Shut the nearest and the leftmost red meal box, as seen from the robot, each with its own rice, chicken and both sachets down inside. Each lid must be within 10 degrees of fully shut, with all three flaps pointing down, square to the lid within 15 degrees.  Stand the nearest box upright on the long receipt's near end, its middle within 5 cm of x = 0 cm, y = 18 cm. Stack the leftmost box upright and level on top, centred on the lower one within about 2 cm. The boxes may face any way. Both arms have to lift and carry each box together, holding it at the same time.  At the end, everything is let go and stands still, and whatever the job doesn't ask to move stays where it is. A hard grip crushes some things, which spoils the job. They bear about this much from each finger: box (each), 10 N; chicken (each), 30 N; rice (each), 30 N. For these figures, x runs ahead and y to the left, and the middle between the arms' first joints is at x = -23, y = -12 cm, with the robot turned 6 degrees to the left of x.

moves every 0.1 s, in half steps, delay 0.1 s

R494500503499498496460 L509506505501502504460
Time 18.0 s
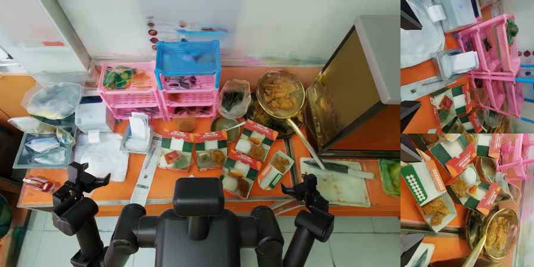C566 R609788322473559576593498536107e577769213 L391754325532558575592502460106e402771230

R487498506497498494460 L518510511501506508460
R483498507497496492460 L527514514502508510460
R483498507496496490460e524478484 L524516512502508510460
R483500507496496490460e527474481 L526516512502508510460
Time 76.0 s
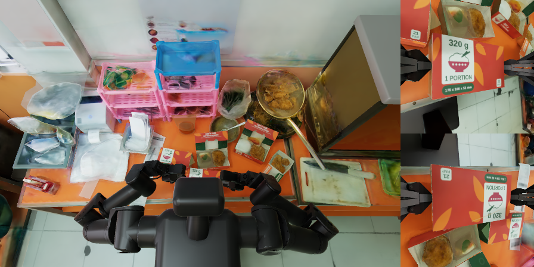C566 R528803318447584512511493599000e615756255 L478802323558581497490504401000e388765266

R462492500501494504500 L478498489498498498500
R462492500501494504500 L478498489
R460494500501494504500 L478498491500500498500
R457494499501494504500 L476498490500500500500
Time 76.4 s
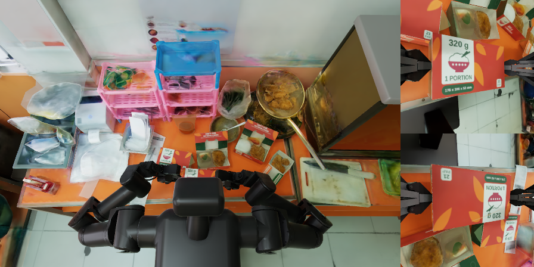C566 R523803319446584510509493599000e613760261 L472802323558581498492503400000e385762262

R457494499500494502500 L476498490500498498500
R457494499502494502500 L476498490e491490469
R459492498503494504500e473524519 L478500489
R459494498501494504500e470524517 L478500489498500498500
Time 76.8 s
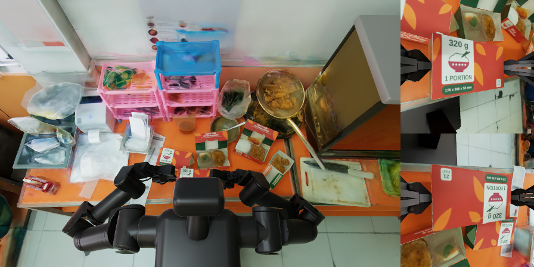C566 R517803319447584510507493600000e609763267 L466802322558581500494504400000e382759257

R459494496499496504500 L478500489
R457494499501496504500 L476500492500498498500
R457492499503494504500 L476500492
R457494497501494504500 L476500490
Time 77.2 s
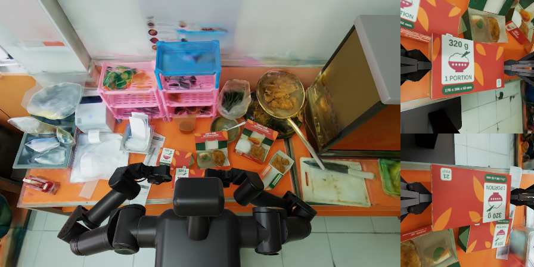C566 R511803320446584509505493600000e604767271 L461802322558581501496504400000e380756253

R461492498501494504500 L478500489498500498500
R459492498500494502500 L478498489
R459494498 L478498491
R457494497503496504500e466520516 L476500492498500498500
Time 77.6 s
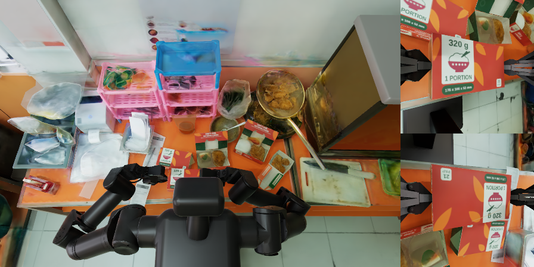C566 R505803320446584507504494600000e599769276 L455802322558581502497504400000e379753248

R457492497503496504500e465520512 L476500490
R456494493501496504500 L476500490
R459494494501494504500 L478498491500500498500
R459494496501494504500 L478498491
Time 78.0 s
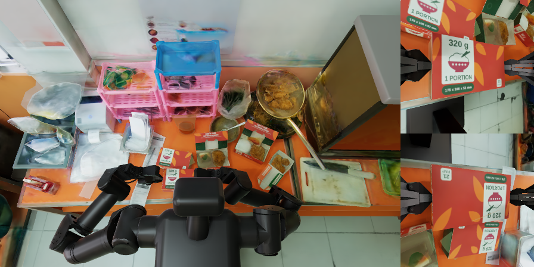C566 R499803321446584507503493600000e593772279 L449802322558582502498504400000e378751245

R463494498 L482498491
R461492498 L480498491
R459492498 L479498493497500496500
R459492498 L477500494
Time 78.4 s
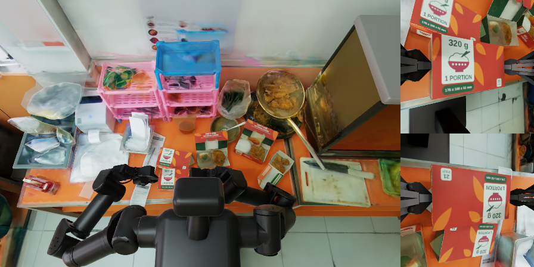C566 R494803321445584506502493600000e589773283 L443802321558582503499504400000e378750241

R459492496 L479498493
R459492496e459514509 L479498493
R461492498502496502500e460514506 L481498493
R461496494 L481498493
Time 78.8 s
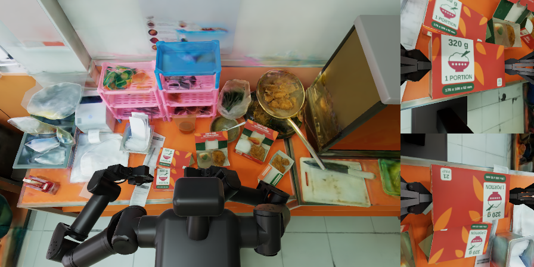C566 R488802322445584507502493600000e582775286 L437802321558581503499504400000e378749239

R461496494 L479498493
R459494494 L479498495
R459492496 L479498495500500498500
R459492496 L479496495
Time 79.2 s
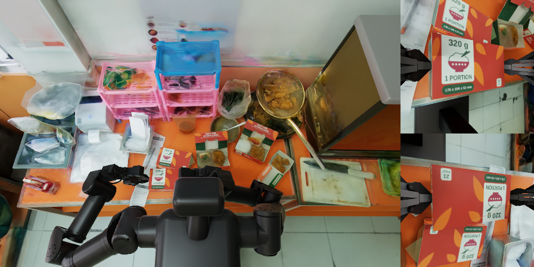C566 R482803321446584506501493600000e576776288 L432802321558582503500504400000e378748237

R461492496e462510500 L481498495
R461492496e461512496 L481498495
R458496492 L479498495
R458494492 L479496495
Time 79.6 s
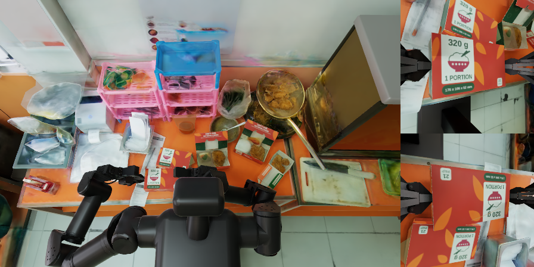C566 R476803322446584507501493600000e570777289 L426802321557582503500504400000e378748236

R461492494 L479496495
R459492496 L479498495
R459492496 L479498495
R459492496e461508494 L479496497
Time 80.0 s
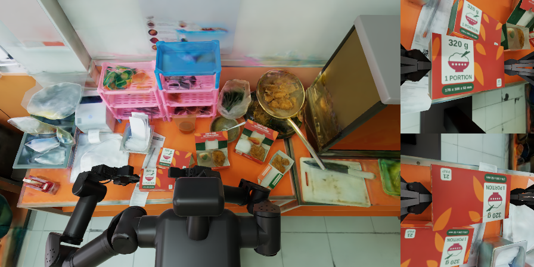C566 R470803322446584506501493600000e564778290 L420802321558582503500504400000e378748235

R463490496e462508490 L483496497
R462498490 L483502497
R462502492 L481506497
R460504492 L479506497
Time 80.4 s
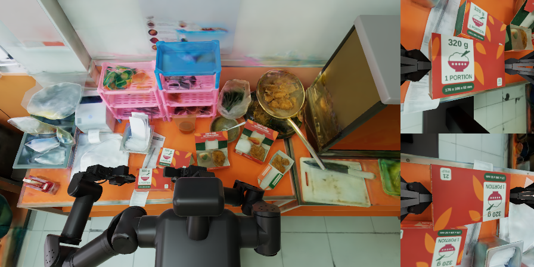C566 R465803322446584507501493600000e558779289 L414803321558582503500504400000e378747235

R468500493 L488502498
R474506492 L494508499
R476514492e481514469 L496516499
R476518492e480516465 L496522499
